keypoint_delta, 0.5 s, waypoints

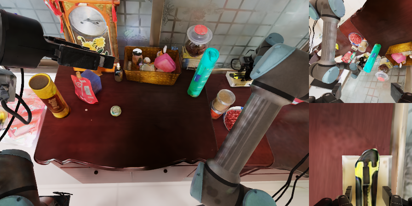R 593 892 743, -2 99 12, -13 -12 98, 57. L -86 301 279, 71 59 39, -67 40 62, 87. Camera 959, 7 86 51, 100 -8 0

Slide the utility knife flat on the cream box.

R510430480501501491499499509 L499500500498503502504499496
